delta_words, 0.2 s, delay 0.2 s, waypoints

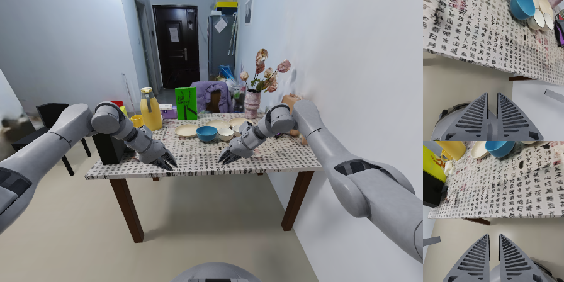R 52 478 633, -52 79 33, 85 50 16, 19. L -169 478 593, 43 84 34, 85 -50 15, 19. Base. Camera 604, 0 51 86, 100 0 0

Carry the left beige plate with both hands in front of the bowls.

R right 0 tipaway 0 close 1 L down 1 tipaway 0 open 1 B517500500
